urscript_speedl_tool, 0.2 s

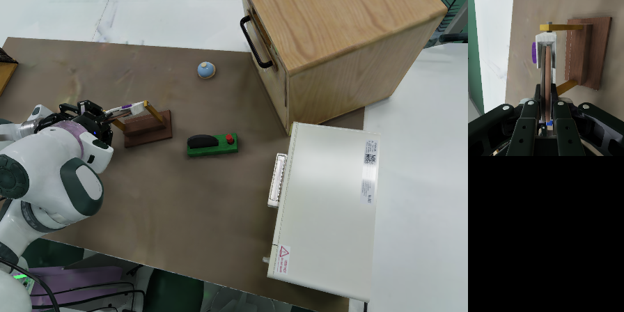R -452 579 341, -10 72 69, 9 69 -71, 12. L -568 664 396, 98 1 18, -13 -66 74, 16. Camera 810, -17 93 34, 98 18 0

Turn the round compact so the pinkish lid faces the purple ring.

speedl(in_tool([-0.001, -0.001, -0.103, 0.00, 0.00, 0.00]), a=5) # right
rq_move(255) # right
speedl(in_tool([0.000, 0.000, -0.002, 0.00, 0.00, -0.01]), a=5) # left
rq_move(255) # left
